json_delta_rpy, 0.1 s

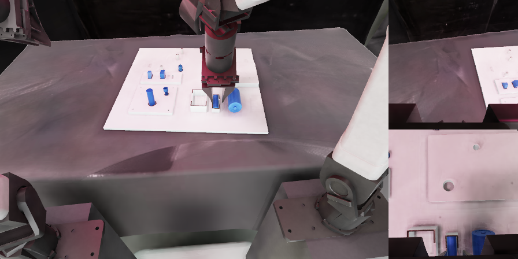R 295 -92 30, 41 -8 -91, -17 -99 1, 23. L 356 283 175, 78 -21 -59, -25 -97 1, 26. Camera -137 -2 393, 68 -5 -73, -10 -99 -3

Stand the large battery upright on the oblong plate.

{"right": {"position": {"x": -2.0, "y": -1.8, "z": 17.0}, "rotation": {"roll": 0.2, "pitch": -0.6, "yaw": 0.1}}, "left": {"grip": 0.36}}
